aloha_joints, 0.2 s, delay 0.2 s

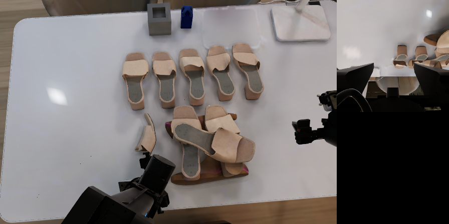R joints -20 95 46 -9 -10 -17, 361 -352 207, 53 0 -85, 1 100 1, 75. L joints -34 125 43 11 -4 -129, 282 74 54, 27 -10 -96, -96 -10 -26, 69. Camera 233 45 804, 32 -4 -95, -11 -99 0
[-0.596, 2.189, 0.754, 0.190, -0.062, -2.251, 0.82, -0.353, 1.654, 0.809, -0.158, -0.177, -0.295, 0.90]

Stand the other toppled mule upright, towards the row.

[-0.594, 2.247, 0.777, 0.230, -0.062, -2.248, 0.16, -0.353, 1.654, 0.809, -0.158, -0.177, -0.295, 0.91]
